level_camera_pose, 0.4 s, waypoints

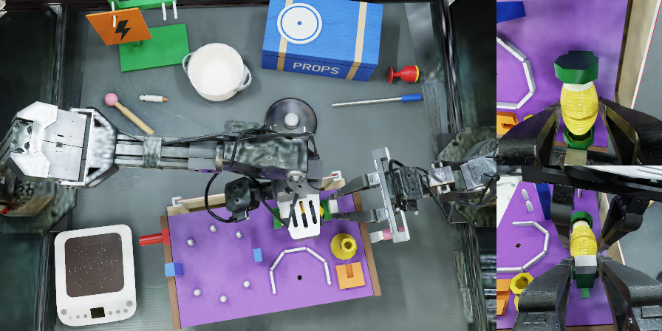R 140 771 94, -93 34 -16, -16 1 99, 22. L 88 803 87, 9 98 -20, -15 21 96, 38. Camera 949, -1 98 21, 100 1 0
R535693274407534484484501599022 L522701272509598480485521596038

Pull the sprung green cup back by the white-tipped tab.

R534692273407534485484501599017 L521700271507598480485521597000
